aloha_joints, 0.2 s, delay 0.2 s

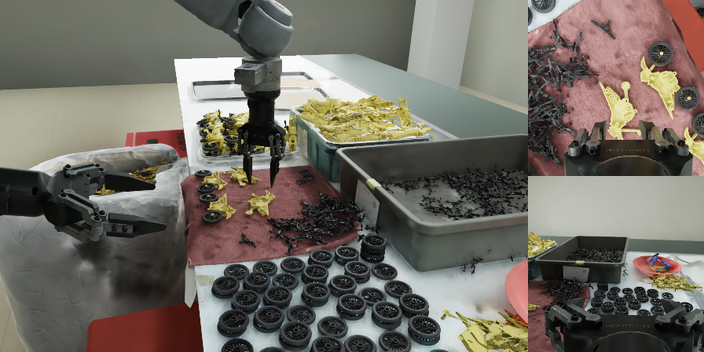R joints -104 73 31 127 14 -14 0, 428 -223 186, 96 12 -26, 12 -99 -1, 102. L joints -24 -83 115 -45 -44 -6 57, 613 107 55, -2 -4 -100, -85 53 0, 46. Camera 453 -701 421, 19 90 -39, 98 -20 0
[-0.419, -1.455, 2.016, -0.784, -0.775, -0.111, 0.997, 0.45, -1.818, 1.276, 0.538, 2.220, 0.238, -0.243, 0.007, 1.00]

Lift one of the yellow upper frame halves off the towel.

[-0.338, -1.460, 1.970, -0.718, -0.713, -0.117, 0.990, 0.44, -1.818, 1.256, 0.529, 2.220, 0.255, -0.238, 0.029, 1.00]
